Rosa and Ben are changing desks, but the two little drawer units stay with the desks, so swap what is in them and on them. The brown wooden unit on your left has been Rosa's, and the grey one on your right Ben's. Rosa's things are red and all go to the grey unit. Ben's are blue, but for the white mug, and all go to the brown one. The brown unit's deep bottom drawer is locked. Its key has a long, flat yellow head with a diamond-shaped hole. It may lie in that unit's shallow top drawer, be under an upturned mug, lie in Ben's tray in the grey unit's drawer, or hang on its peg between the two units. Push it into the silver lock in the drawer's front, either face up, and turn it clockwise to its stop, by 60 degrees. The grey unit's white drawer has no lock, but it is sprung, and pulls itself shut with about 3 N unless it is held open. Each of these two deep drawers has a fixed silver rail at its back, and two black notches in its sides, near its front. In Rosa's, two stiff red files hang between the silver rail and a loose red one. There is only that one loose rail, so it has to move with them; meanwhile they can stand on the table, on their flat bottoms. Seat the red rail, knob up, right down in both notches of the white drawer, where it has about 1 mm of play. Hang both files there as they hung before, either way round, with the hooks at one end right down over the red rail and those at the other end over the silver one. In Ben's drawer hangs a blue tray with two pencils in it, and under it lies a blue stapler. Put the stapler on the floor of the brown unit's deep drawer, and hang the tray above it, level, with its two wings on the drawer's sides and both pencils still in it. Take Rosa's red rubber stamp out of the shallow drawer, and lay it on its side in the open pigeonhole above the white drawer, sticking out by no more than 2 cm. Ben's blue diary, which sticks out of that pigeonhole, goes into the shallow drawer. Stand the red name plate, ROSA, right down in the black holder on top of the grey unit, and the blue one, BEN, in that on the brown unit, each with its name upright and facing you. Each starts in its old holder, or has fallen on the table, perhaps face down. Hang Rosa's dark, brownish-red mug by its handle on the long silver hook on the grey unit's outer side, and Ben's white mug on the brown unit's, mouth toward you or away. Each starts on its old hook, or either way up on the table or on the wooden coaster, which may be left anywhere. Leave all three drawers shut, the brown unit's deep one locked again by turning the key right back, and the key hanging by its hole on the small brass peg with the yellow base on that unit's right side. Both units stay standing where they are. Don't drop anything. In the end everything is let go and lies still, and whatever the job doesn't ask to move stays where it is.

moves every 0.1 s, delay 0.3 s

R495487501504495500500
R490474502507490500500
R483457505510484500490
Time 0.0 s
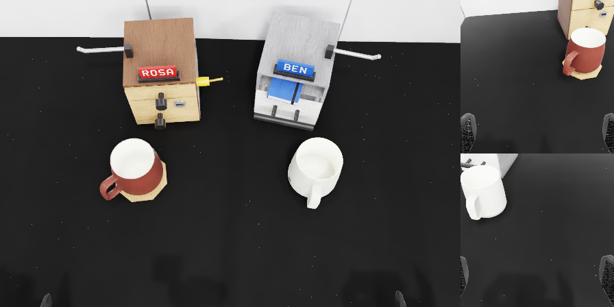C566 R571672276497551586600499504100 L425672275505549587600503492100

R479445508512480500490
R473442516510478500486
R468442521507476500491
R468456528502479499487
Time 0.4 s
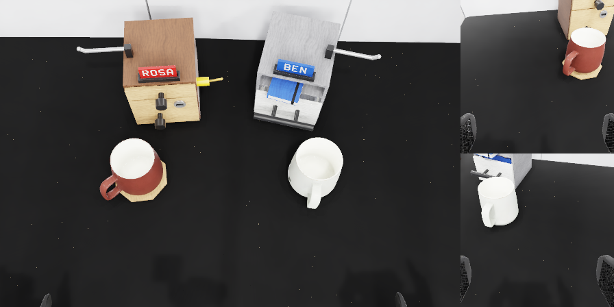C566 R568665276487546588599499515093 L425672275505549587600503492100

R469468532498483498491
R470477535495486497495
R479484525497491498500
R481493527496493498492
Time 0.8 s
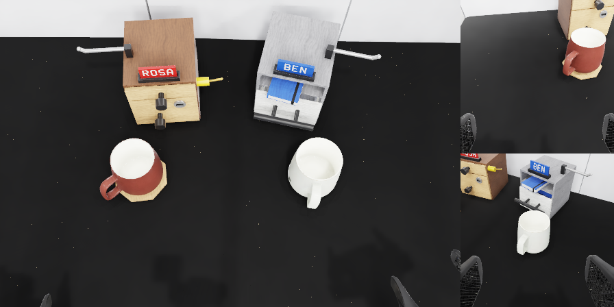C566 R559650282466542584592497539076 L425672275505549587600503492100

R480501531495495498492
R477505537493495497495
R482503528495497498500
R487508528495499498491
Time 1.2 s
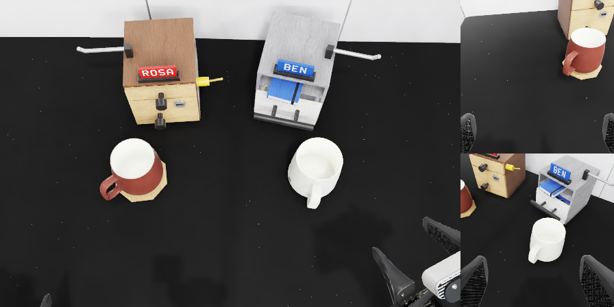C566 R551647291459549577587497549068 L425672275505549587600503492100

R489514530494500497492
R487520534492499496500
R486525533491499496492
R488528532491500496492
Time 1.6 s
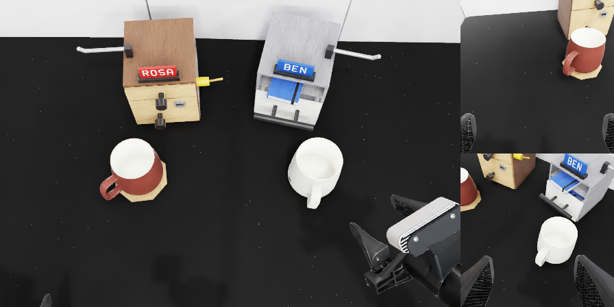C566 R545651299457558570585499553059 L425672275505549587600503492100

R489529531491500497500
R492521523494500498500
R493523522494500498492
R493528523493500497492
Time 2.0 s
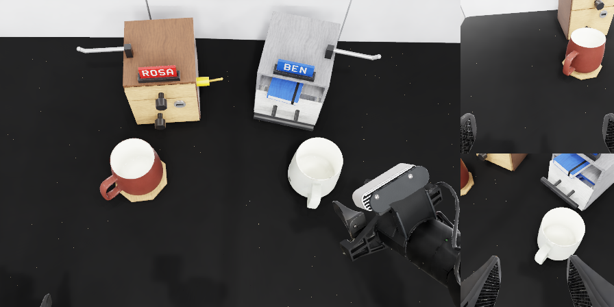C566 R541661309460568561584501554050 L425672275505549587600503492100

R493534525491501496500
R495527520493501497500
R495526520493501498492
R495525521494501498492
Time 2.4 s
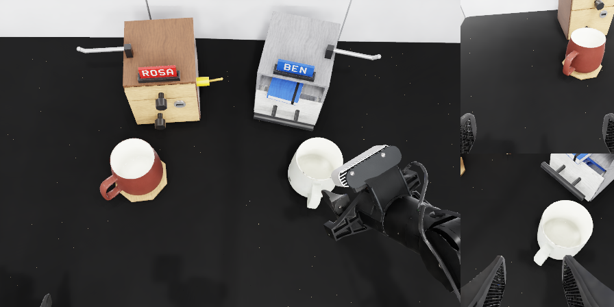C566 R539671315463576554584503554042 L425672275505549587600503492100

R495525521495500498500
R495521520496500499500
R496514517498500499500
R496510515498501500500
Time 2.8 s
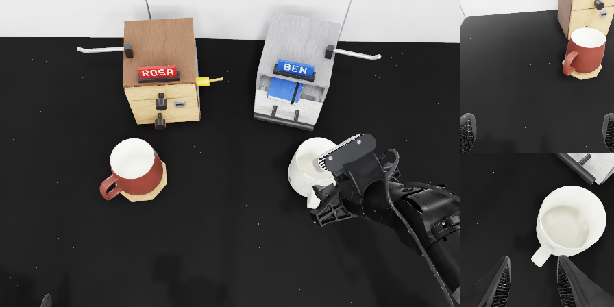C566 R537682320467583545585505553035 L425672275505549587600503492100

R497508513
R498507512499501500500
R498506512
R498506511500500500500
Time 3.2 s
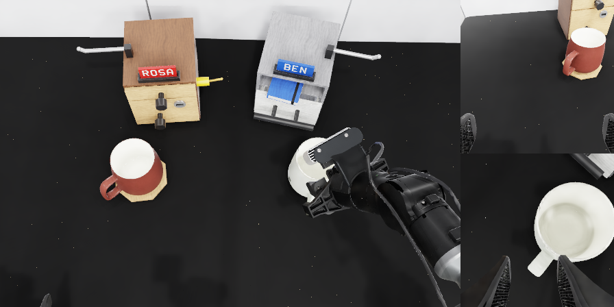C566 R536688323468586541585506553035 L425672275505549587600503492100

R498505511
R498505511500500500500
R498503511
R499501509
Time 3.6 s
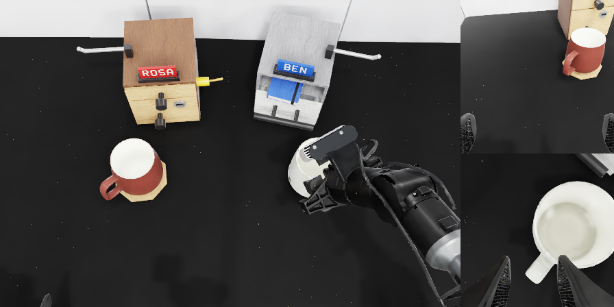C566 R536691325469587539585507553035 L425672275505549587600503492100

R499499507
R500498507
R500498507
R500498506
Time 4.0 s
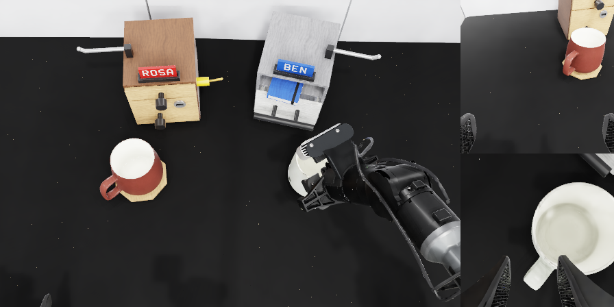C566 R535693326469588537585507553035 L425672275505549587600503492100

R499498505
R499499503
R500499502
hold
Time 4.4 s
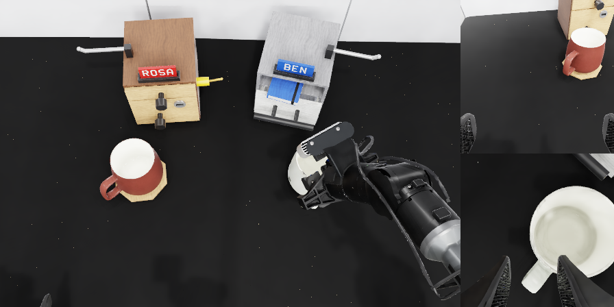C566 R535693327469587538585507553035 L425672275505549587600503492100

hold
hold
hold
R495509502499501500500
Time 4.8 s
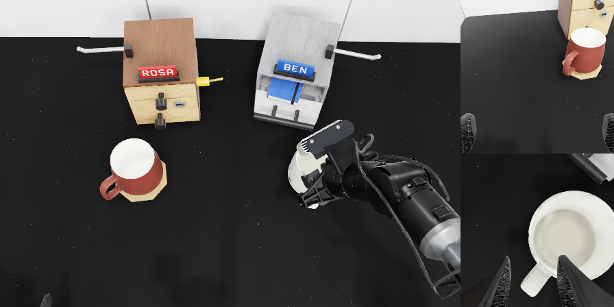C566 R535692327469587539585507553035 L425672275505549587600503492100

R491516505499501501500
R491516505
R492516504
R493516502
R494517501
R494515500
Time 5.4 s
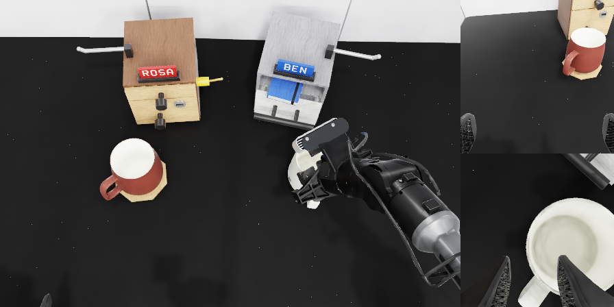C566 R534695330469586540585507552035 L425672275505549587600503492100

R495514499
R495513499
R496512499
R496511498
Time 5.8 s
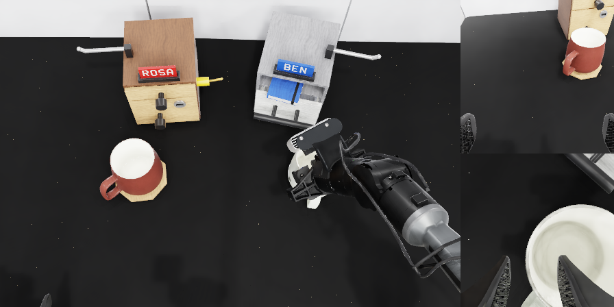C566 R532699332469586540585507552035 L425672275505549587600503492100

R496511498
R497509497
R498507496
R499505495
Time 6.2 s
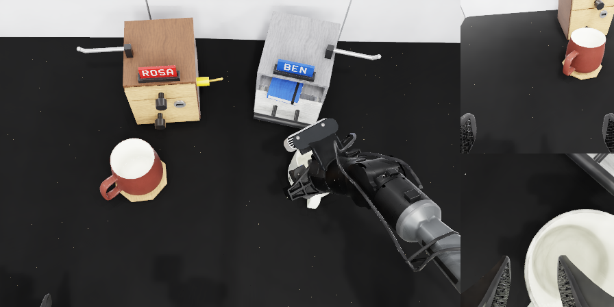C566 R531702333469586540586508551035 L425672275505549587600503492100

R499504494
R499504494
R499504495
R499502497500500500466
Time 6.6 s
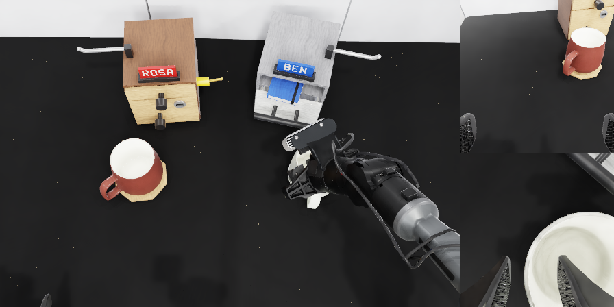C566 R531703334469586540586508551035 L425672275505549587600503492100

R500500499501500500466
R500501498500500500481
R501502498499500500493
R501501498499500500493
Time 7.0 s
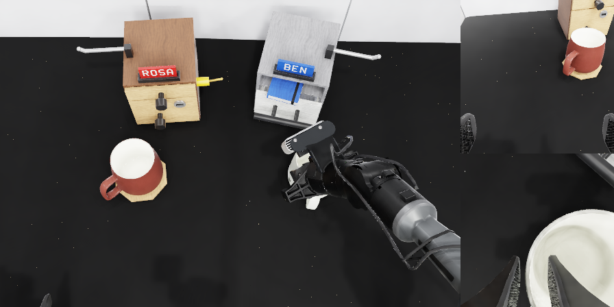C566 R530703333468586540586508551014 L425672275505549587600503492100

R501501498499500499492
R501501498
R501501498
R501501498
R501501498
R501501498
R500501498
hold
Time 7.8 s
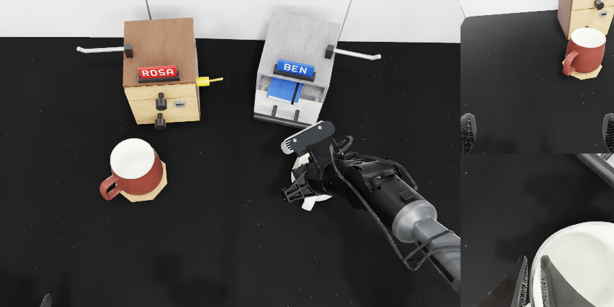C566 R530703333468586540586508551009 L425672275505549587600503492100

R502487501499501501492 L500484500
R503473504498502503492 L500469500
R496469505496505506492 L503457498504502501500
R488466510497509511492 L505455495507503502500
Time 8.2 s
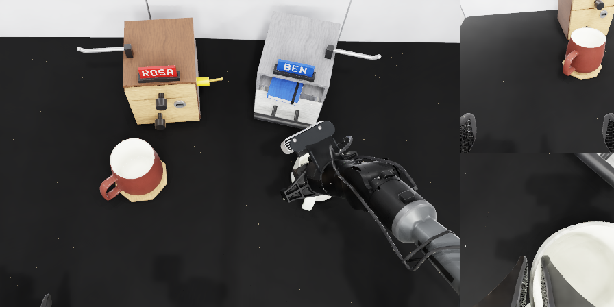C566 R530703333469586540586508551009 L425671275505549587600503492100

R482464516500511513493 L507461494508504502500
R477461519499514516493 L511464490512507503495
R474460519497515518493 L516465487515509504495
R471461517495517519493 L519463483518511505493
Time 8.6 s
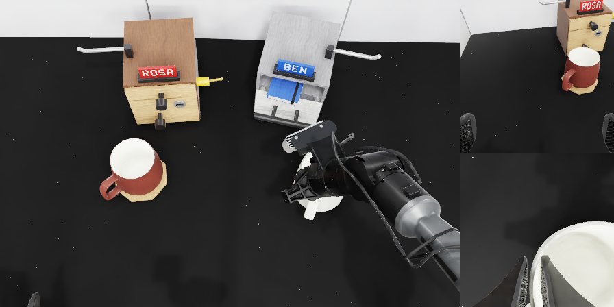C566 R530701329469590530587515546009 L425659274506544590599506491100

R469461516495517520493 L520459481521512506495
R469461515494517520493 L522458483520515505494
R469460516494517520493 L523459485518517505500
R469460516494517520493 L525463489513520504494
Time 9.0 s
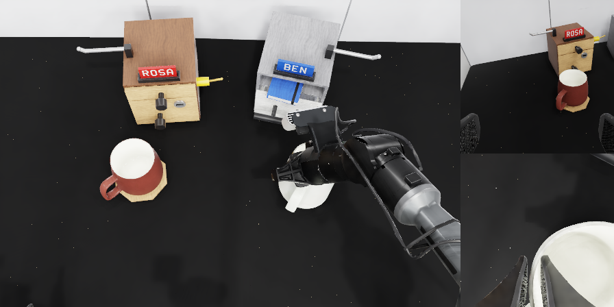C566 R525695331462588528590529532009 L428650271510533594598512485094

R469460515494518520493 L526467492510522504495
R469459514494518520493 L527473498506524503494
R469459514493518521493 L528477502504525503500
R469458514493517521493 L529481505501525503495
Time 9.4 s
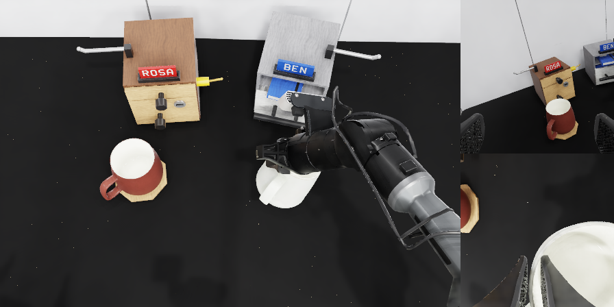C566 R516687332453584525588547508009 L436637265527515595592524470085

R469458514493517521493 L530483508499524503500
R470457514493517521493 L530486511497524502495
R470457513493518521493 L531488513496523502500
R474460512495516519493 L534491518495522502493
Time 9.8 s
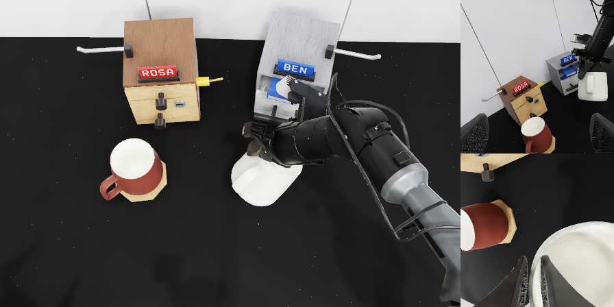C566 R508681334445580524579559485009 L444631266551515585579529447079

R478463512497513517493 L536494522494521503495
R484467513500509513493 L529495518496516501500
R488471513503507510493 L527498521496512501493
R491474512505505508493 L528500524496510501493
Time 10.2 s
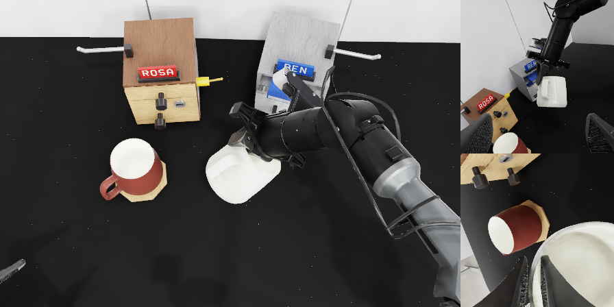C566 R501676334438575524566566465009 L454629271570523568562529427072

R493475511505504508493 L531503530495510502500
R494475512506504507493 L521502522497506501500
R494475513506504507493 L519503523498506500494
R494475513506504507493 L521505524497507500494
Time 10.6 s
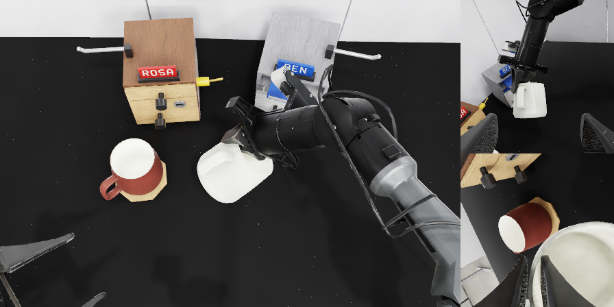C566 R499674334436573524563567461009 L464631278578530555549525417064

R495478511505503506493 L525508526496508500500
R497485507504502505493 L524512529495506500493
R499492503502501502493 L522513532495504500493
R500496501 L522514534496503500500
